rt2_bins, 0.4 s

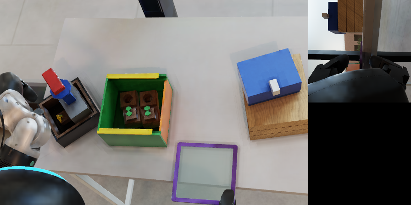R 188 -125 5, 100 -5 3, 3 -1 -100, 36, tips -21 65 130, -23 108 124, -51 43 53. L 326 261 106, 15 -22 -97, 78 62 -2, 26, tips 20 64 126, 15 92 124, 47 33 51. Camera 1 -199 854, 40 25 -88, 12 -97 -23

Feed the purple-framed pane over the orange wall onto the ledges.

0 128 133 127 128 128 128 170 128 128 128 128 128 128 128 128 128 128 128 128 127 128 128 173 128 128 128 128 128 128 128 128 128
